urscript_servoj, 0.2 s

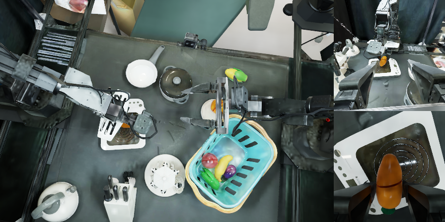R joints -9 -3 37 1 56 2, 41 -184 74, 0 -1 -100, 98 -19 0, 33. L joints -8 -2 54 -19 -52 7, -5 18 209, 11 -99 -4, -99 -11 9, 64. Camera 159 -2 787, -24 -4 -97, -16 99 -1
servoj([-0.1622, -0.0491, 0.6414, 0.0215, 0.9759, 0.0327]) # right
rq_move(124) # right
servoj([-0.1410, -0.0317, 0.9402, -0.3387, -0.9002, 0.1292]) # left
rq_move(0) # left

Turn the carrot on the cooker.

servoj([-0.1778, -0.0562, 0.6330, 0.0241, 0.9783, 0.4596]) # right
rq_move(255) # right
